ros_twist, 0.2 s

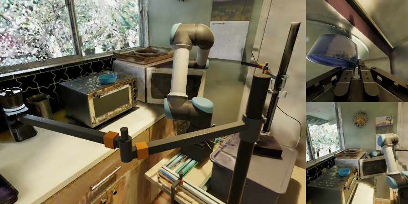R 569 -300 139, 55 56 -62, -77 63 -11, 6. Camera -422 823 642, 63 -65 -42, -72 -69 0

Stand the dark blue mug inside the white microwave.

twist: {linear: {x: 0.030, y: 0.022, z: -0.012}, angular: {x: 0.00, y: 0.00, z: 0.00}}
gripper: {position: 0.000}
